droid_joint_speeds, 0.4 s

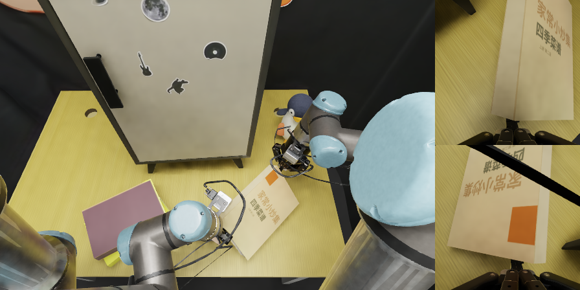R joints 80 -67 121 -135 -78 27, 479 -209 115, -12 23 -97, 61 78 11, 0. L joints 17 -76 147 -173 -82 -213, 280 8 116, 20 -16 -97, -62 -79 0, 0. Camera 79 -6 902, 53 2 -85, 1 -100 -1

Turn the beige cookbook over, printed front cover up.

[0.02, 0.14, 0.00, -0.19, 0.08, 0.00, 1.00, 0.10, 0.20, 0.01, -0.22, -0.02, 0.10, 1.00]
